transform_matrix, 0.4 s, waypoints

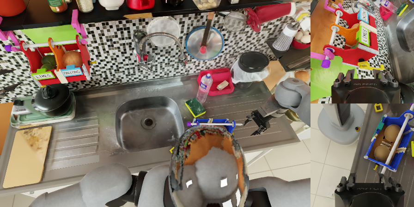R 347 -308 280, -2 12 -99, 86 51 5, 50. L 293 630 589, 83 -40 -40, -48 -15 -86, 49. Camera -108 80 1127, 54 7 -84, 12 -99 0
right matrix: -0.514 0.857 -0.018 0.347 0.850 0.512 0.125 -0.308 0.116 0.049 -0.992 0.280; gripper: 0.050
left matrix: -0.281 -0.484 0.829 0.293 -0.906 -0.151 -0.396 0.630 0.317 -0.862 -0.396 0.589; gripper: 0.049

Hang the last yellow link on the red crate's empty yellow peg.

right matrix: -0.633 0.764 -0.126 0.298 0.738 0.644 0.199 -0.171 0.233 0.033 -0.972 0.231; gripper: 0.051
left matrix: -0.283 -0.482 0.829 0.293 -0.906 -0.150 -0.397 0.630 0.315 -0.863 -0.394 0.590
